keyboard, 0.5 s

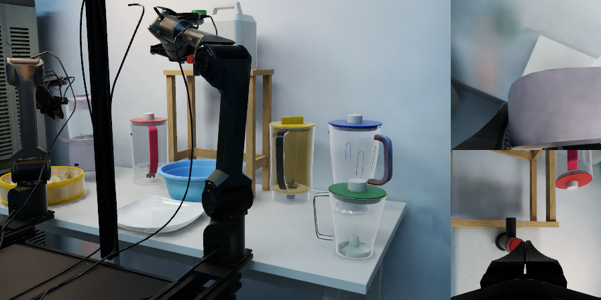R -125 -15 1337, 10 34 93, -99 0 10, 0. L -614 182 1680, 20 69 70, 98 -14 -14, 17. Camera 421, 0 18 98, 100 1 0

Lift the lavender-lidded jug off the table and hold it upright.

L> d16 r16 s8 i2 e2 j2 x17
